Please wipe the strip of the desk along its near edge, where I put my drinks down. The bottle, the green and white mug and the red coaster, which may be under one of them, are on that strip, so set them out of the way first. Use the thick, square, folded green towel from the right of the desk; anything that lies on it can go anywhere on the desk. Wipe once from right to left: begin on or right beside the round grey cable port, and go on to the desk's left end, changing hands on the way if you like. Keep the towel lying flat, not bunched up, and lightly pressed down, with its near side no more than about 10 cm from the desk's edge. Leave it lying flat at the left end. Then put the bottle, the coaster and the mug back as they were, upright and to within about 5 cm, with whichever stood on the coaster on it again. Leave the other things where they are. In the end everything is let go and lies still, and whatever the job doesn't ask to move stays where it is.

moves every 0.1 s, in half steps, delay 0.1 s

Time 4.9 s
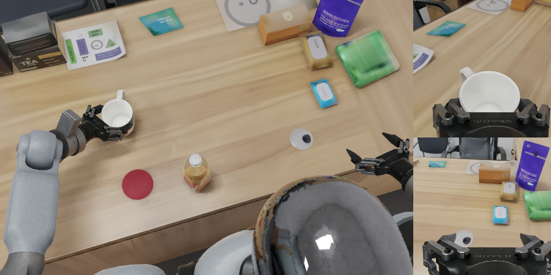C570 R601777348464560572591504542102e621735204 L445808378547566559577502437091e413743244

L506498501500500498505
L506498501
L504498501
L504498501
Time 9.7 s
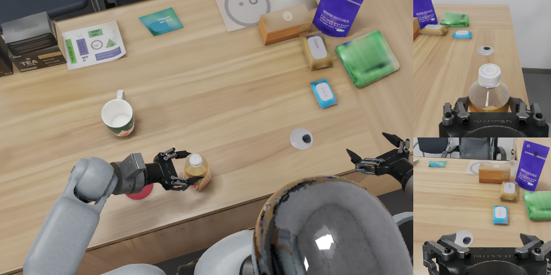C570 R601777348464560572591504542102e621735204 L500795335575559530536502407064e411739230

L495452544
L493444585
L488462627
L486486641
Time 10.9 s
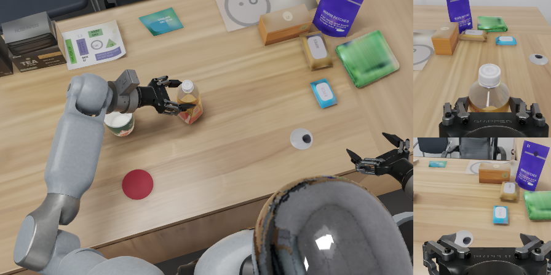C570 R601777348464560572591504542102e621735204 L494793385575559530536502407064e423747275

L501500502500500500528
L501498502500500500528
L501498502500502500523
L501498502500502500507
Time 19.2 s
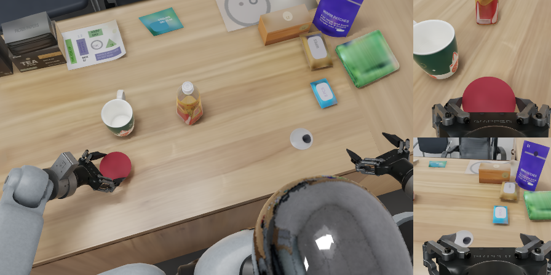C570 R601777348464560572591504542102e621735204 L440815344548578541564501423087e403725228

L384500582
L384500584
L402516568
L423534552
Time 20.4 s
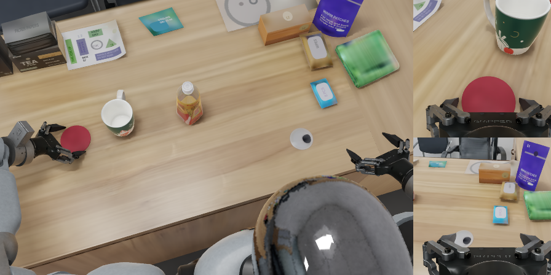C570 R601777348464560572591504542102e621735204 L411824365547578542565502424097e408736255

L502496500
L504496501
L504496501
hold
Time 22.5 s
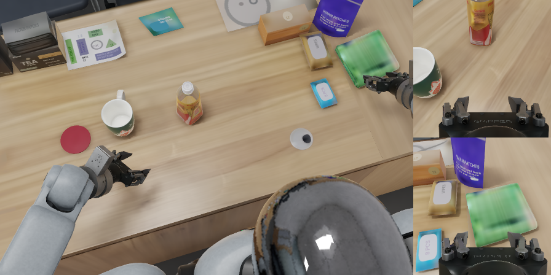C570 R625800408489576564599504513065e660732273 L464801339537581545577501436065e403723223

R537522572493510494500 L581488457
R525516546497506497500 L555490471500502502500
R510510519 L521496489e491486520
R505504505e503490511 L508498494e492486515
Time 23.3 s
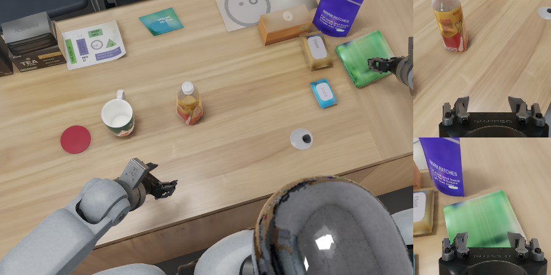C570 R631805421494579561600502507065e659729289 L479798332535582545578501437065e396711231

R503506511
R507512522
R509524544
R515534562e476500562
R514542551e481494557
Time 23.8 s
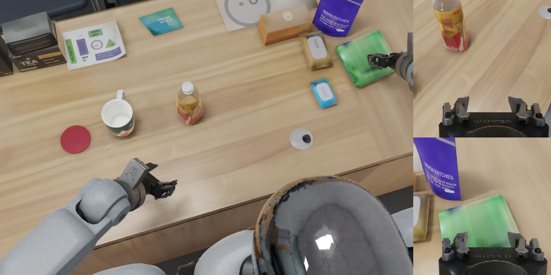C570 R632808427494579561600502508065e656731294 L479798332534583545578502437065e396711231

R517544531
R507538512
R501528502
R502518500e503486511
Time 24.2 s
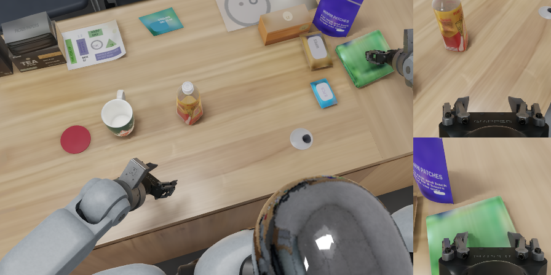C570 R634815433494579561600502507065e653731301 L479798332534583545578502437065e396711231

R500516500e505482514
R505512497
R505508497
R503506495
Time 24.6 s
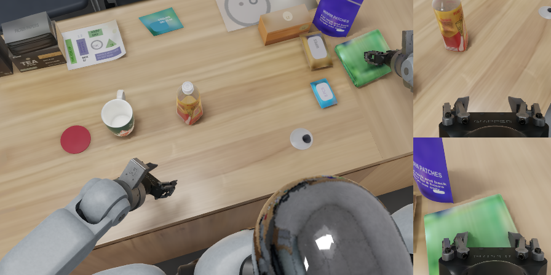C570 R633817434494579561600502507065e653729302 L479798332534583545578502437065e396711231

R503506495
R503506495
R503506495
R503506495
R501506496
R501506496
R501504496
R501504496
R500504498
R500504498
R500504498
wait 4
R503506482499502498500
R507510467
R509510440498502500500
R512510422
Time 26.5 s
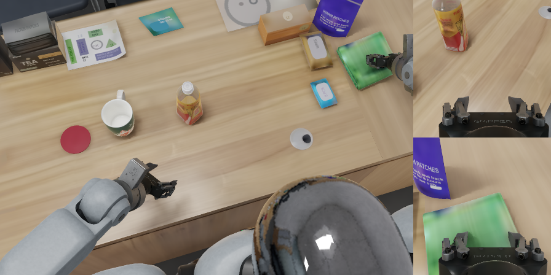C570 R635817430496579562600501505065e655727299 L479798332534583545578502437065e396711231

R510510412498502500500e544454447
R508508411e543448451
R507510409498500500500
R507510409
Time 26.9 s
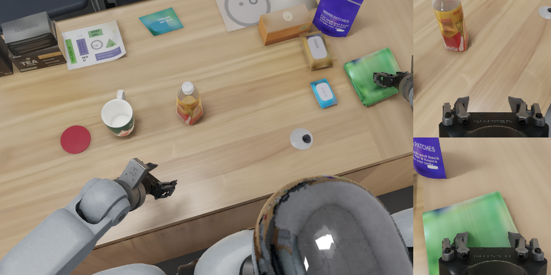C570 R639817414498578562600501502065e663719289 L479798332534583545578502437065e396711231

R510508405498502501500
R511508402
R509510401496502499500
R509510401
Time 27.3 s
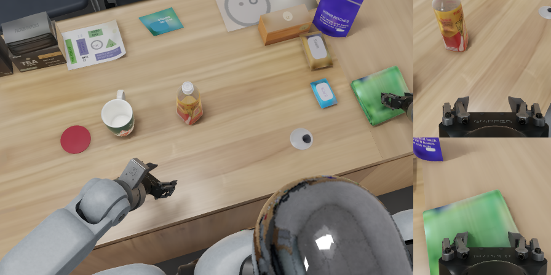C570 R643818397499578563600501500065e669706282 L479798332534583545578502437065e396711231

R499510399496502501500
R493510397
R468512399496502501500
R451512403496504501500
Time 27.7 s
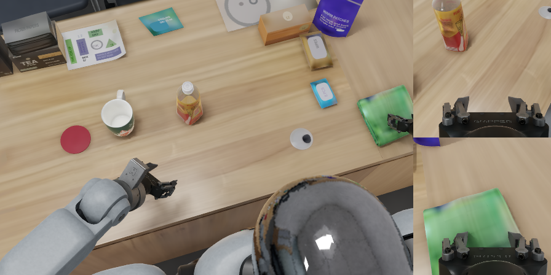C570 R645818380502578563600500497065e672692281 L479798332534583545578502437065e396711231

R422512418495502505500
R409512429495502505500
R397510443497502505500
R387512450496502507500
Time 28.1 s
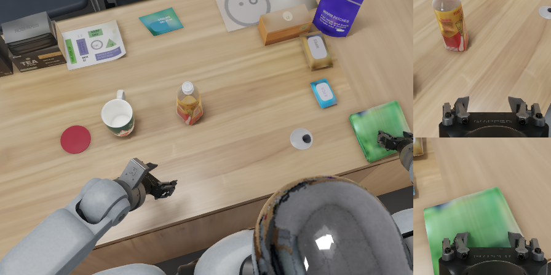C570 R637818369506578563600498493065e672689281 L479798332534583545578502437065e396711231

R384512454496502507500
R384510454494500507500e491582469
R403510459494500507500e491570471
R428512465494502507500
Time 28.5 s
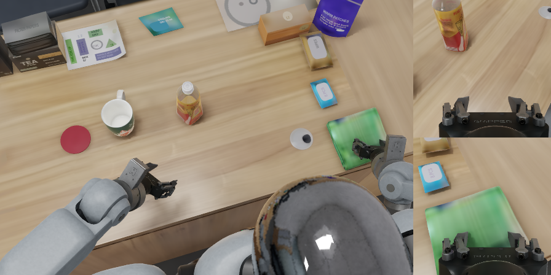C570 R618818362507578563600499490065e671702277 L479798332534583545578502437065e396711231

R458510477495500505500
R471510482497498505500
R484510483
R485510486
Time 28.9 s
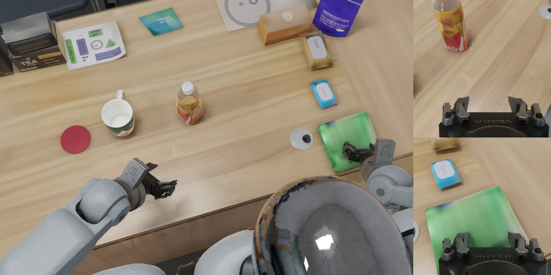C570 R612818361507578562599500489064e670707275 L479798332534583545578502437065e396711231

R487510486
R487510486
R487508486
R487508486
R487508486
R487510486
R487508486
R487508486
R487508486
R487508486
R478508482
R467508477
R450510469495498503500
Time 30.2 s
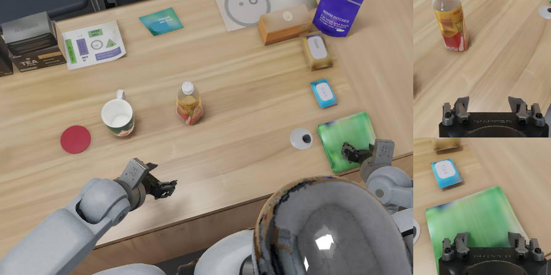C570 R612818360507578563599500489064e670708275 L479798332534583545578502437065e396711231

R441510466495498503500
R435510463495498505500
R433510462495498505500
R433510462494496507500
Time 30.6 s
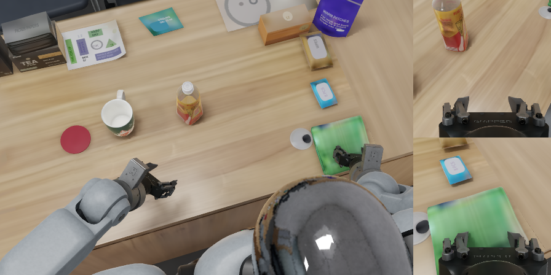C570 R606818358509577563599498488064e668714273 L479798332534583545578502437065e396711231

R435512465494494509500
R439508466493494511500e487532486
R457506473494496509500
R491506487
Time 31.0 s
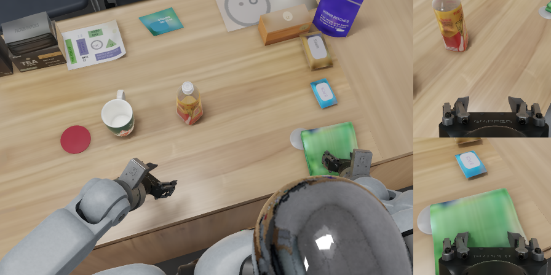C570 R597818353506578562600500490064e666720271 L479798332534583545578502437065e396711231

R494506492
R494504492
R494504492
R494504492
R493504494
R495504495
R495504495
R493504494
R493504494
R495504495
R495504495
R480504489
R465504485
R441504479495496503500
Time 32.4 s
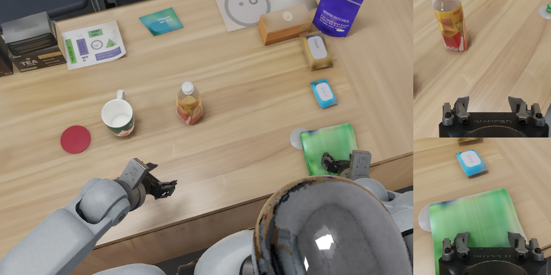C570 R596818353506578562600500490064e665721270 L479798332534583545578502437065e396711231

R426506473493494504500
R421506471493496504500
R420506473495496505500
R414506474495494505500
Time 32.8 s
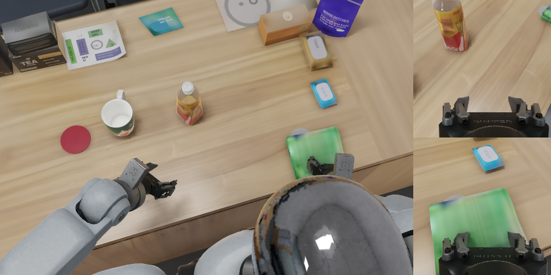C570 R585818349505580560600499492064e660731269 L479798332534583545578502437065e396711231

R410506473493494504500e447572480
R406506474493494504500e438576476
R407506476492496506500
R413506478495496505500
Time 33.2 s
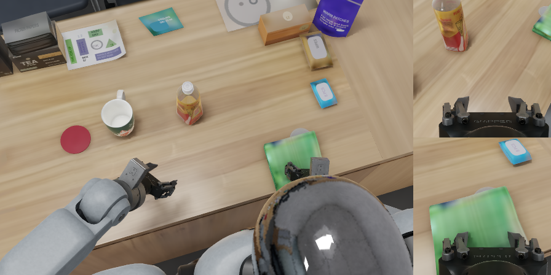C570 R571818346503581559600499495064e651743266 L479798332534583545578502437065e396711231

R412506481495494503500
R428506484495494503500e436552477
R443506488495496503500e445540472
R473506491
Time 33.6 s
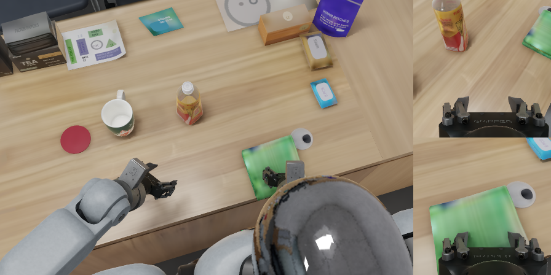C570 R555818342500583556600500499064e639755264 L479798332534583545578502437065e396711231

R490506498
R498504500
R500504500
R500504500
R498504500
R498504500
R500504500
R500504500
R498504500
R498504500
R500504500
R500504500
R500492500 L516502500
R502478500 L531502502
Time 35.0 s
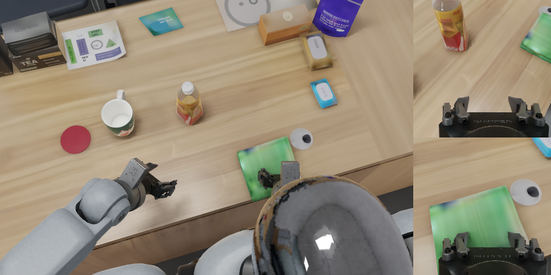C570 R553818342500583556600501499064e635757262 L479798332534583545578502437065e396711231

R513442505501500502538 L574504502e496514571
R523410514505498503538e519484488 L602506506e501526608
R554394522515488506528e582430486 L634508501
R581398521521480507510 L644508502500502500500
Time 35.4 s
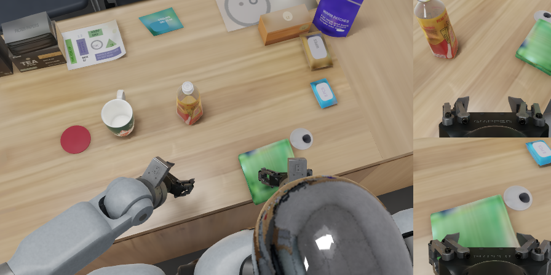C570 R556808340497583555600501503096e642750262 L493800333533583545579502439065e398717246

R608404523526476505500 L646510502
R608404523525474506500 L643510506
R602420520522476504500 L639512507
R589432517518476501500 L636512508500500500500
